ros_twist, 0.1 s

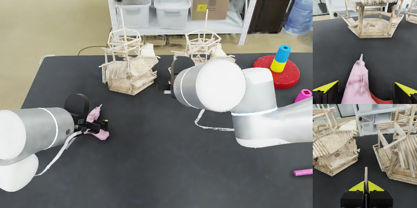R 694 3 94, 69 22 -70, 14 -98 -16, 3. L 627 265 16, 66 -25 -71, -34 -94 1, 85. Camera 94 41 690, 67 2 -74, 0 -100 -2

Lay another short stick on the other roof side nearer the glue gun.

right_twist: {linear: {x: 0.057, y: 0.089, z: 0.055}, angular: {x: 0.12, y: -0.05, z: 0.71}}
right_gripper: {position: 0.000}
left_twist: {linear: {x: 0.000, y: 0.000, z: 0.000}, angular: {x: 0.00, y: 0.00, z: 0.00}}
left_gripper: {position: 0.085}
